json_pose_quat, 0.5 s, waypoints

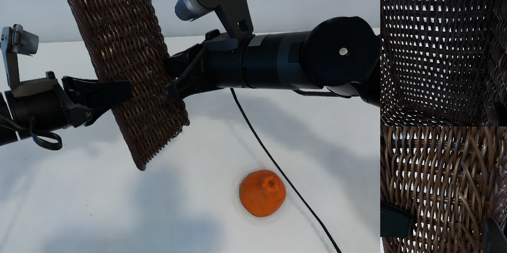R 297 34 279, 45 74 -51, 72 -63 -28, 8. L 257 108 280, 48 -82 -30, -61 -56 57, 14. Camera 3 4 611, 51 3 -86, -1 -100 -4
{"right": {"position": [0.297, 0.034, 0.279], "rotation": [0.312, -0.817, -0.293, -0.386], "gripper": 0.008}, "left": {"position": [0.257, 0.108, 0.280], "rotation": [0.441, 0.789, -0.162, 0.397], "gripper": 0.014}}

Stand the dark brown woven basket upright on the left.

{"right": {"position": [0.297, 0.034, 0.281], "rotation": [0.313, -0.817, -0.297, -0.383], "gripper": 0.026}, "left": {"position": [0.259, 0.108, 0.284], "rotation": [0.440, 0.781, -0.168, 0.410], "gripper": 0.000}}
